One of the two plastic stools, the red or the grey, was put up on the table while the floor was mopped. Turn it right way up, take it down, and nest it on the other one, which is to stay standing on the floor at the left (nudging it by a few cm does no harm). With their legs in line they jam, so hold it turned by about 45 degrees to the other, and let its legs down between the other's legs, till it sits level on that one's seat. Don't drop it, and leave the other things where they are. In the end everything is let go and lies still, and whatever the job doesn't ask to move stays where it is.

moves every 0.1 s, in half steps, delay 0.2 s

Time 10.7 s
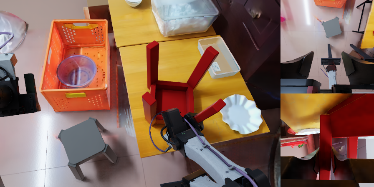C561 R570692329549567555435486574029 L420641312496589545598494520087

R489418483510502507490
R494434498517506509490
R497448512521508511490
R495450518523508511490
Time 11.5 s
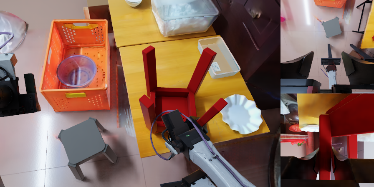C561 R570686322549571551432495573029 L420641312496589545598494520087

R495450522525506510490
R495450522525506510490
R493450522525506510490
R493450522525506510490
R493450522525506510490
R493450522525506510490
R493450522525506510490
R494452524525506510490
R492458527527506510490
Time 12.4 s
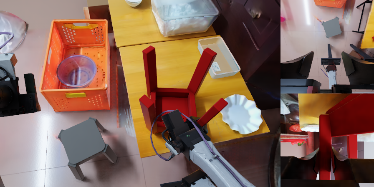C561 R570685322549571550432496573029 L420641312496589545598494520087

R492462529527506510490
R492468527525506510490
R494470524525506508490
R494468524525506508490
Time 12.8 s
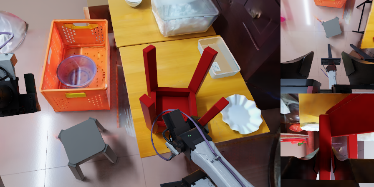C561 R570684322549571550432495573029 L420641312496589545598494520087

R491442519527508510490 L504498502502500498500
R491416513531508510490 L508496503502498496500
R473398514534510524490 L519490509505496490500
R459394517536514538490 L529484512507494486500
R447418519533516550490 L537480518509492479500
R439446516528516558490 L543474519511492477500
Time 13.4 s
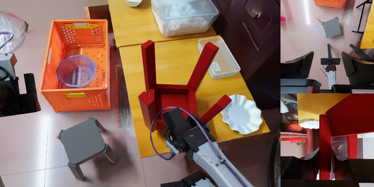C561 R567673322545571554432488572029 L421641312497589545597493522087

R433472512520514563490 L543474517510492475500
R427482513516512565490 L545474515510492475500
R421482517516510569490 L545474515510492475500
R415480521518510571490 L545474515508492475500
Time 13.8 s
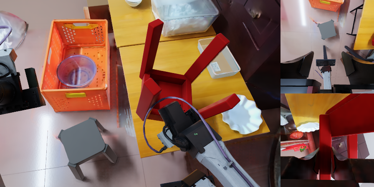C561 R559668322530576557440468574029 L425638315502587550596484525087

R409474526520510571490 L543472515508492475500
R404470528521508573490 L543470515508492473500
R398462532523508575490 L543470513508492473500
R394454537525508577490 L545470513508494473500
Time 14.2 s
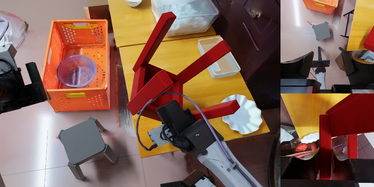C561 R550668320513582556453455576029 L430636318507584554593475528087

R388446539527508578490 L545470513508494473500
R384436543529506580490 L545470513508494473500
R382428543529504582490 L543468513508494473500
R382422543529504582490 L541466515508494473500
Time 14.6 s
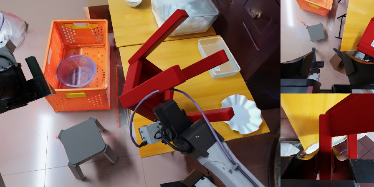C561 R540669319495583556470446578029 L435633319513581557589465530087

R382412543531502584490 L541464517510494475500
R380404543533502584490 L541464517508494475500
R380394543533500586490 L541462517510494473500
R401400544534498570490 L531466516509496479500
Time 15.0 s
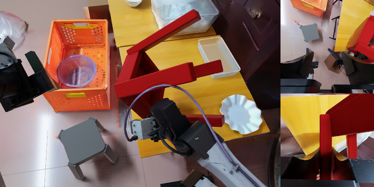C561 R530668319477579557490440579029 L439630321518578560584456532087

R402398542532498570490 L529468514509496479500
R400392540533496572490 L531464518511496479500
R392384537533496578490 L535460518511496477500
R408390538534494566490 L529464518511498481500
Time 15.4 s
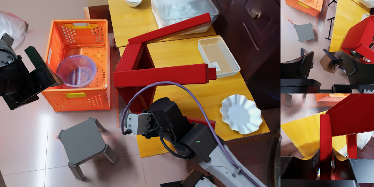C561 R521664319463572559508439579029 L443627322522576562579449534087

R408386536536494568490 L529462518511498481500
R408384534534492570490 L531462518511498479500
R402378530535492576490 L533456520513496477500
R400376528535492580490 L535454522514496475500
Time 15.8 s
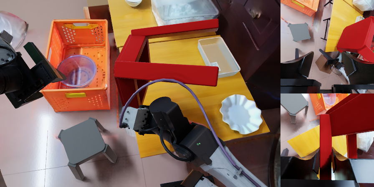C561 R513659320451561562525442577029 L446623324525573564575443535087

R401374524533492580490 L535452522514496475500
R405370522533492582490 L535448522514496475500
R411362522535490582490 L533446520514496475500
R429374520536490566490 L527456518513498479500
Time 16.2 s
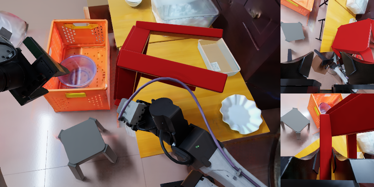C561 R503654321440547565543451576029 L449620326529568567568436536087

R431368516536490566490 L525458516511500479500
R431362514536490570490 L527456518511500477500
R429358510537490576490 L531450518513500477500
R433356510537490578490 L531448518512498475500
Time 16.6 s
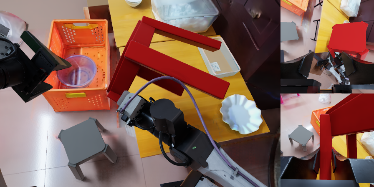C561 R496648322433533566556463575029 L452615328533564570561430535087

R436354510537490578490 L531444516514498475500
R440352510537492580490 L529444518514498475500
R444352507535492580490 L531444518514498475500
R450352503535494578490 L531442518514500475500
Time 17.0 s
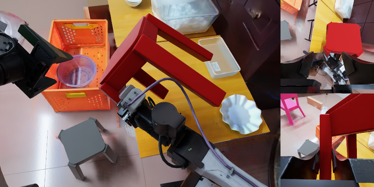C561 R489641322427514567565481574029 L455611329536558573554423535087

R458352501535494578490 L529440516512500475500
R468350496535494580490 L527440516512500475500
R474352494535494580490 L527442514512500475500
R481354489533494580490 L529446512512500473500
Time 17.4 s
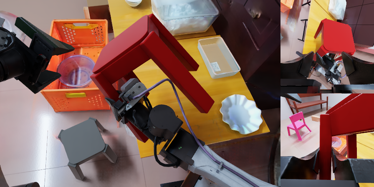C561 R481633324428495569569502572029 L458605332539552576545417533087

R485356485533492578490 L527442512512500475500
R491360481533492578490 L529440510512500475500
R497364476533492576490 L529440508512500475500
R500370472533492574490 L529444508513502477500
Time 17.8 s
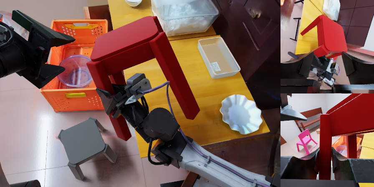C561 R477624326434476572567524570029 L461600333542546578536413533087

R506376470533490572490 L529446508511502477500
R512382467532490568490 L528446506513502481500
R516388465532490562490 L530450504511504481500
R518392461534490556490 L528456502509504483500
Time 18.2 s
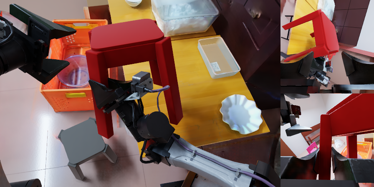C561 R474617327444461573559543568029 L464595334545541579527409532087

R517398459535490550490 L528460502509504485500
R515406459537490540490 L524466503509504489500
R515410459536490534490 L524470501509504491500
R513412457536490532490 L522474501508504494500
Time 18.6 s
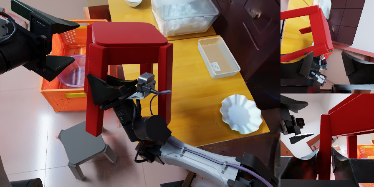C561 R474613328453452574551554567029 L467592334547538579522408531087

R511416455536490528490 L518476501508502494500
R507418455536488524490 L514478501508502496500
R507420455537488522490 L510478501508500496500
R507420455537488520490 L508480502508500498500
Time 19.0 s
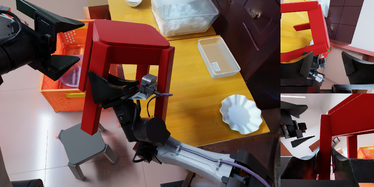C561 R475611328458449575548558566029 L470591334549537579521407531087

R505422456537490516490 L506480502508500498500
R505424454537490514490 L504482502508500498500
R505424454537488514490 L504482502508500498500
R503424454539488512490 L504482502508500498500
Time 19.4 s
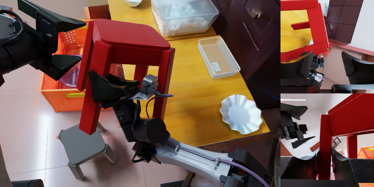C561 R476611328459449576547560565029 L471591334550537578520407531087

R503424456539488512490 L504482502508500500500
R503424456539488512490 L504484502508500500500
R503424454539488512490 L504484502506500500500
R503424454539488512490 L502484502506500500500
R503424454539488512490 L502484502508500500500
R503424454539488512490 L502486502506500498500
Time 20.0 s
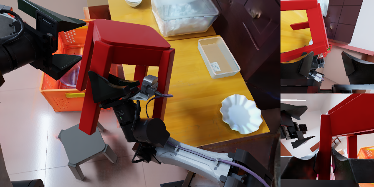C561 R476611328460449576546560565029 L471591334550536579520407530087

R503424456539488512490 L502486502
R503428456537488512490 L502486500
R501438456535488508490 L502488502
R500450460532488506490 L502488502
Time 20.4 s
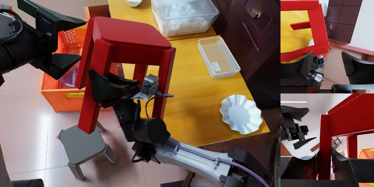C561 R476607328461445574545559567029 L471590334550536579520407530087

R498456460530488504490 L502488502
R496456460530488504490 L502486502
R496458460530488502490 L502486500506500500500
R496458462528488502490 L502486500506500500500
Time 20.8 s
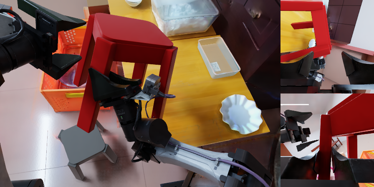C561 R477606327462444574544559568029 L471591334550536579520407530087

R494458460528488502490 L502486500506500500500
R494458460528488502490 L502486500506500498500
R496458462528488502490 L502486500506500498500
R496458462528488502490 L502486500506500500500
R496458462528488502490 L502486500
R496458462528488502490 L502486500
R496458462528488502490 L502486500
R496458462528488502490 L502486500
R496460462526488504490 L502486500
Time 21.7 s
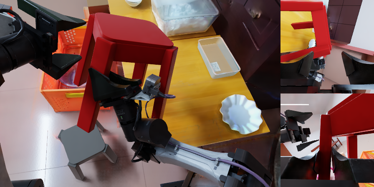C561 R477606327462443573545558568029 L471591334550536579520407530087

R494464466524488505490 L502486500
R494472472518488503490 L502486500
R493480476514488501490 L502486500
R491486479512490499490 L502486500
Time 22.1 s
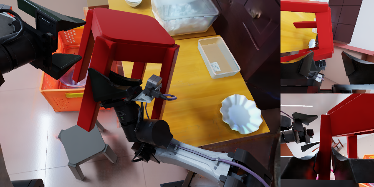C561 R477603325462438569543554572029 L471591334550536579520407530087

R491488481512490499490 L502486500
R493488480512490499490 L502488500
R493488480512490499490 L502492502
R493488480512490501490 L500496504
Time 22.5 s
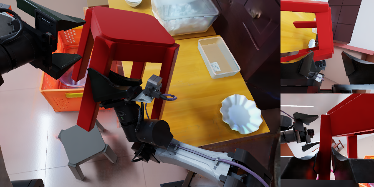C561 R477603325462438568543554573029 L471590334550535579520406529087

R493488480510490501490 L500496504
R493488482510492501490 L500496502
R493490482510492499490 L500496502
R493490482510492499490
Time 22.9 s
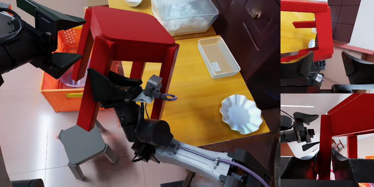C561 R477602325462438568543554573029 L471589334550535579520406528087

R493490482510490499490 L500496502
R493490482510490499490
R493490482510490499490
R493490482510490499490
R493490482510490499490
R493490482508492500490
R495492486506494502490
R500494492
